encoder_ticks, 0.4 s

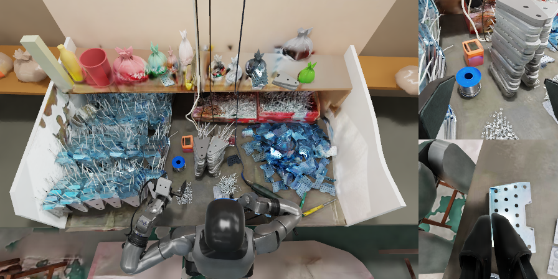R joints -51 -52 48 -53 29 63 49, 123 -4 39, -23 60 -77, 94 33 -3, 2. L joints 38 63 71 -53 -102 42 7, 224 195 199, 89 -31 -33, -32 -95 2, 82. Camera -107 45 1157, 47 2 -88, 4 -100 0
1469,1455,2590,1446,2384,2763,2608,2,2480,2767,2860,1442,887,2525,2133,82

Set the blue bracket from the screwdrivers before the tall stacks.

1473,1446,2660,1481,2359,2693,2569,0,2480,2767,2860,1442,887,2525,2133,82
